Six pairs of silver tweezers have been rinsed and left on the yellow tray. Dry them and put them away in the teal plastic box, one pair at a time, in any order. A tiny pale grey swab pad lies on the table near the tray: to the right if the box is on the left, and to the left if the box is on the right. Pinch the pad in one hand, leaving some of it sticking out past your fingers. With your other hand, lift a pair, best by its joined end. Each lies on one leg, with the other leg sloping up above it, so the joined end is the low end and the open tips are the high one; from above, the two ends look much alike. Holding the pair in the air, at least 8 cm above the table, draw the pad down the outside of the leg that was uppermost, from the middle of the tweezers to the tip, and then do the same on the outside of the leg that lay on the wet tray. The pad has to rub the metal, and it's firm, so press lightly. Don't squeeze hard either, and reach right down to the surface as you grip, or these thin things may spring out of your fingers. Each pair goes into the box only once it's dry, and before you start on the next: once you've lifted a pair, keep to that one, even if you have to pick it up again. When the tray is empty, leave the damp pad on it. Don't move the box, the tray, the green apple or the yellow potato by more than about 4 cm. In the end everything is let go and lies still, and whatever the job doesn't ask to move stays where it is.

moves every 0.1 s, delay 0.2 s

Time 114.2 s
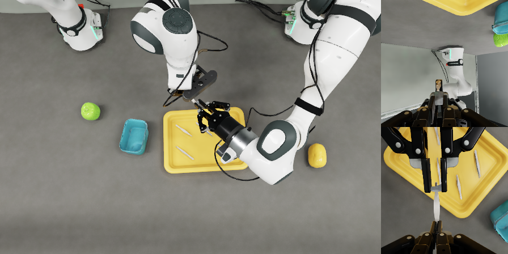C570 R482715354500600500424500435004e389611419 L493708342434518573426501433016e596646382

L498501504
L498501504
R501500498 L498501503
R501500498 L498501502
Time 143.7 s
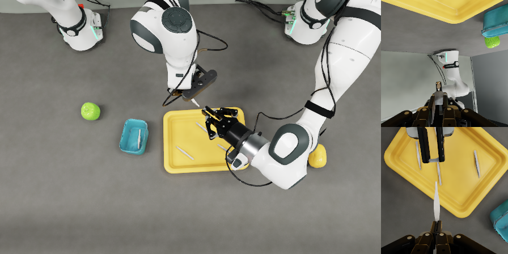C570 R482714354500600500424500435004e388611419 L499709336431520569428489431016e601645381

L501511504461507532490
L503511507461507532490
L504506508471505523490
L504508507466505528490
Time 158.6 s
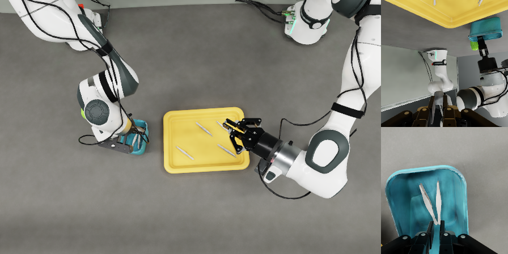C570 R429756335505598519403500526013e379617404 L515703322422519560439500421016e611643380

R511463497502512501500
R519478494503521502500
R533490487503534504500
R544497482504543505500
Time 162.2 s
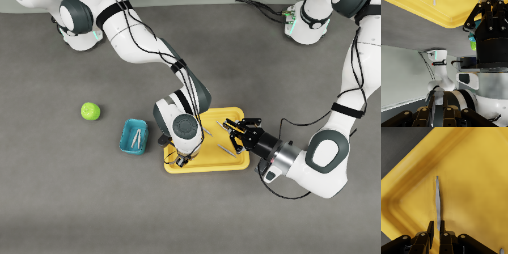C570 R486762307500600501563499578013e416664401 L515703322422519560439500421016e611643380

R498498500
hold
hold
hold
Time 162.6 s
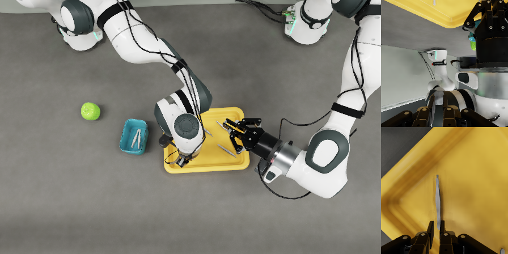C570 R486762306499600501563500577013e416665401 L515703322422519560439500421016e611643380

hold
R499502501500499499512
R500505502500498499512
R500508502500498499511
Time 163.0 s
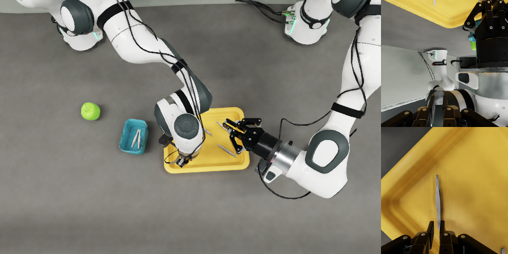C570 R486762306499600501564500577014e416665401 L515703322422519560439500421016e611643380

R501511502500497499500
R502513503500496499500
R503511502500496499500e506507505
R504509501500496499500e506506505
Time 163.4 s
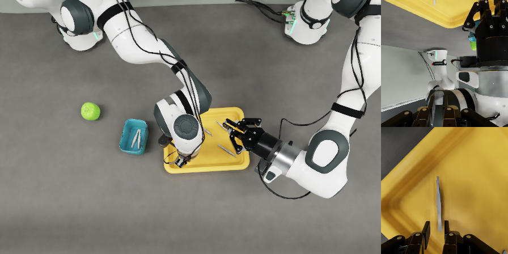C570 R485763307499600501564500577025e416665401 L515703322422519560439500421016e611643380

R502506499499496500500
R501504500498496501500
R502502500498496500500
R501502499499496500500
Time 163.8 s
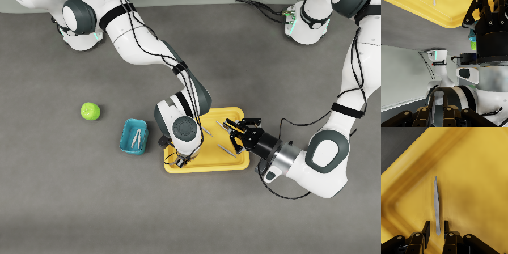C570 R485765307500600502564498577025e417666401 L515703322422519560439500421016e611643380

R500502499499497500500
R499503499
R500502499
hold
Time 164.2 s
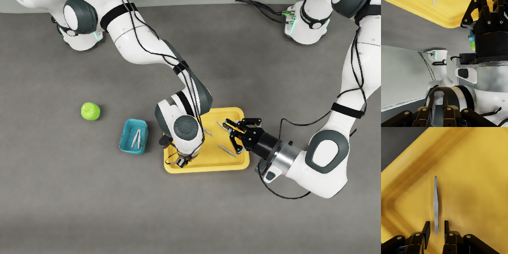C570 R486765307500600501562499579025e417666402 L515703322422519560439500421016e611643380

hold
hold
R500502500
R499504500
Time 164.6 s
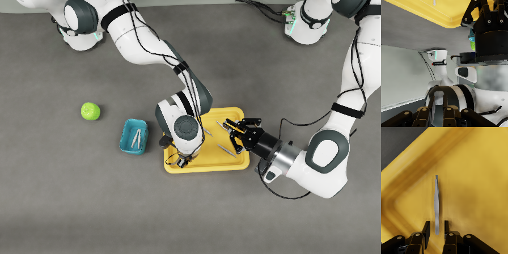C570 R486765307500600501561499579025e418667402 L515703322422519560439500421016e611643380

R499504500
R499504500
R499504500
R499504500
R499504500
R499504500
R499504500
R499504500
R499502500500500500475
R499501500500500500475
R499492501500500500477
R500482503500500500492
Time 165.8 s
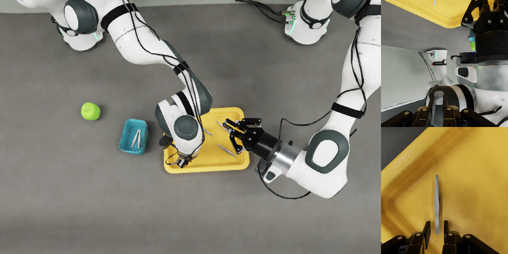C570 R486765307500600500561500579016e418667402 L515703322422519560439500421016e611643380

R500500500
hold
hold
R500500500500500500514
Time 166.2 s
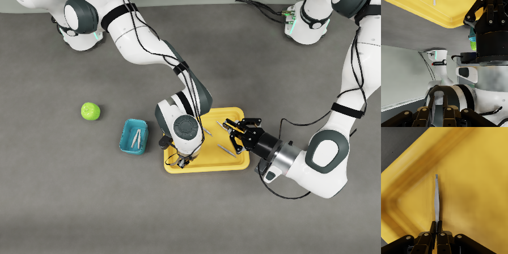C570 R486765306500600500561500579006e418667402 L515703322422519560439500421016e611643380

hold
R500490500500500500495
R499481500500500500484
R499457500500499500482
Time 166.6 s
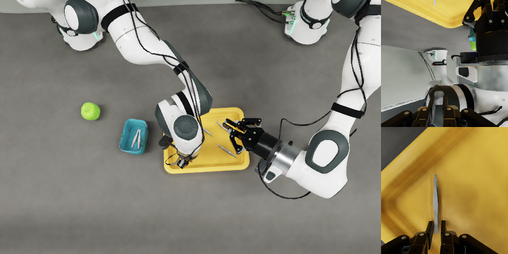C570 R486765306500600500561500579018e418667402 L515703322422519560439500421016e611643380

R500434501500499500495
R500413507501493500495
R498402514502488501495
R494399522502478502495
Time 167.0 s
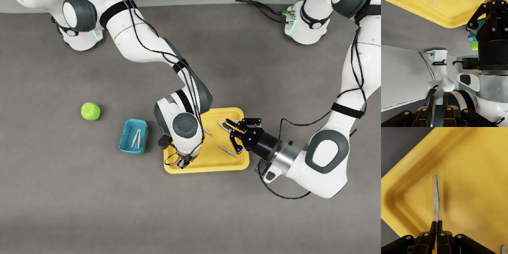C570 R486758304501600498560501580006e417663403 L515703322422519560439500421016e611643380

R490402527502471503495
R488417534502460503495e493438529
R487429539502452503495
R485453542501445504495
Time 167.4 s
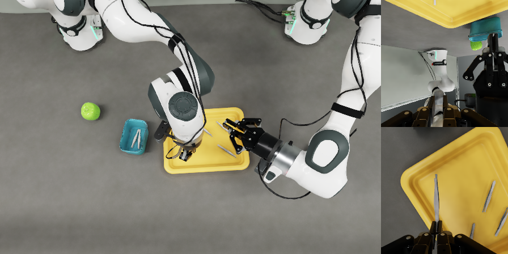C570 R489730307503600498540500591006e416650406 L515703322422519560439500421016e611643380

R485471545500441504495
R484485547500439504495
R487491547500438503495
R488493549501438502495
